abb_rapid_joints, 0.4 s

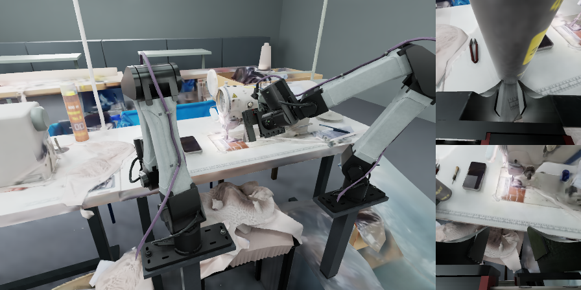R joints 48 68 34 -2 34 21, 275 -69 125, 87 12 -49, 15 -99 2, 86. L joints 13 108 14 76 30 8, 354 245 24, 91 -31 -26, -32 -95 2, 30. Camera -394 322 480, 83 -31 -46, -35 -94 0
T_ROB_R: MoveAbsJ [48.2,68.0,34.3,-2.3,34.5,21.2], vmax, fine, tool0;
T_ROB_R: g_MoveTo 86.2;
T_ROB_L: MoveAbsJ [12.7,107.8,13.7,76.4,30.4,8.0], vmax, fine, tool0;
T_ROB_L: g_MoveTo 30.0;

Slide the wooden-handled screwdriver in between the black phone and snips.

T_ROB_R: g_MoveTo 87.0;
T_ROB_L: MoveAbsJ [12.1,108.3,14.0,77.9,29.0,7.6], vmax, fine, tool0;
T_ROB_L: g_MoveTo 30.4;
